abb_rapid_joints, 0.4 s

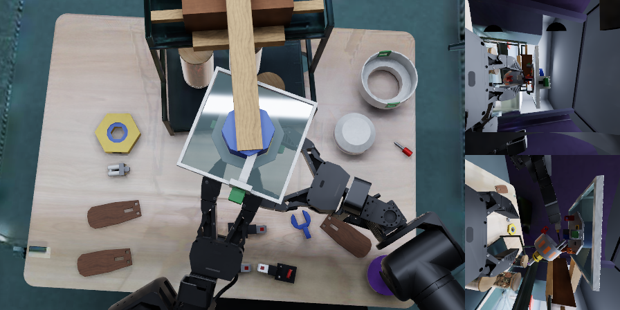R joints 6 -30 32 -97 -19 -14 36, 367 36 214, 35 93 -11, 93 -36 1, 86. L joints 21 29 -41 -108 -11 -33 43, 330 53 327, 94 -18 29, -19 -98 0, 37. Camera 167 53 1206, 20 1 -98, 6 -100 0
T_ROB_R: MoveAbsJ [5.6,-30.4,32.0,-97.2,-18.8,-13.8,35.7], vmax, fine, tool0;
T_ROB_R: g_MoveTo 86.0;
T_ROB_L: MoveAbsJ [21.1,29.1,-41.0,-108.0,-11.2,-32.8,42.9], vmax, fine, tool0;
T_ROB_L: g_MoveTo 37.5;

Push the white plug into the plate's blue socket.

T_ROB_R: g_MoveTo 86.8;
T_ROB_L: MoveAbsJ [20.1,28.0,-41.0,-108.0,-10.7,-31.4,42.6], vmax, fine, tool0;
T_ROB_L: g_MoveTo 31.8;
